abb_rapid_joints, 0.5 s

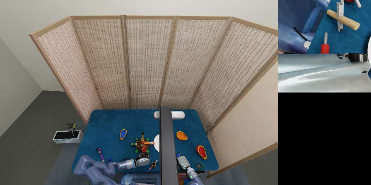R joints -5 -77 7 -94 -103 57 -21, 260 -257 40, -11 49 -86, 89 43 13, 15, tips -32 87 128, -30 126 130, -28 83 92, -42 84 79, -72 97 93. L joints -37 -82 -10 -112 -63 -37 -84, 287 48 188, 81 -2 -59, -10 -99 -10, 13, tips 15 86 121, 13 122 123, 15 85 84, 29 85 71, 58 99 87. Camera -56 73 1302, 70 4 -72, 5 -100 0
T_ROB_R: MoveAbsJ [-4.8,-77.1,7.2,-93.9,-102.7,57.3,-20.5], vmax, fine, tool0;
T_ROB_R: g_MoveTo 15.3;
T_ROB_R: Set_thumb [-32.1,86.9,128.0];
T_ROB_R: Set_index [-29.9,125.9,129.5];
T_ROB_R: Set_middle [-27.8,83.4,92.0];
T_ROB_R: Set_ring [-41.9,84.1,78.6];
T_ROB_R: Set_little [-71.6,97.5,92.6];
T_ROB_L: MoveAbsJ [-36.8,-82.0,-9.6,-112.2,-63.3,-36.6,-84.4], vmax, fine, tool0;
T_ROB_L: g_MoveTo 12.7;
T_ROB_L: Set_thumb [15.5,85.9,121.0];
T_ROB_L: Set_index [12.9,122.4,122.7];
T_ROB_L: Set_middle [14.9,84.8,84.3];
T_ROB_L: Set_ring [29.2,85.0,71.0];
T_ROB_L: Set_little [57.8,98.8,87.3];

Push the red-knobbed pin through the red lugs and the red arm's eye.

T_ROB_R: g_MoveTo 0.0;
T_ROB_R: Set_thumb [-32.3,86.6,128.1];
T_ROB_L: MoveAbsJ [-32.2,-83.1,-9.6,-114.4,-68.0,-37.3,-85.0], vmax, fine, tool0;
T_ROB_L: g_MoveTo 0.0;
T_ROB_L: Set_thumb [15.6,85.4,121.3];
